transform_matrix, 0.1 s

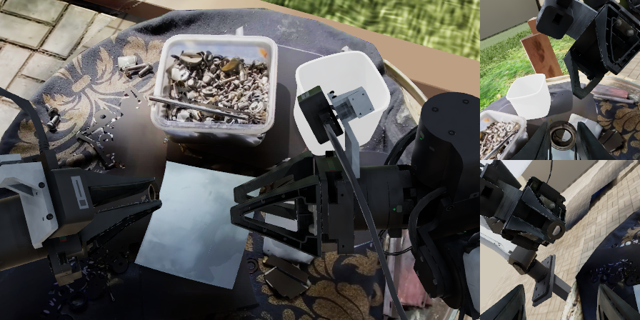R 273 -34 184, -9 99 -5, 73 3 -68, 49. L 267 59 199, 44 -89 -13, -88 -40 -24, 19. Camera 14 -54 699, 51 5 -86, 8 -100 -1
right matrix: 0.672 0.735 -0.093 0.273 0.102 0.032 0.994 -0.034 0.733 -0.678 -0.053 0.184; gripper: 0.049
left matrix: -0.162 -0.885 0.437 0.267 -0.222 -0.399 -0.890 0.059 0.962 -0.241 -0.132 0.199; gripper: 0.019

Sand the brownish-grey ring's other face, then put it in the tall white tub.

right matrix: 0.837 0.535 -0.111 0.261 0.085 0.073 0.994 -0.028 0.540 -0.842 0.016 0.196; gripper: 0.050
left matrix: -0.309 -0.913 0.266 0.240 -0.104 -0.245 -0.964 0.055 0.945 -0.325 -0.019 0.212; gripper: 0.015
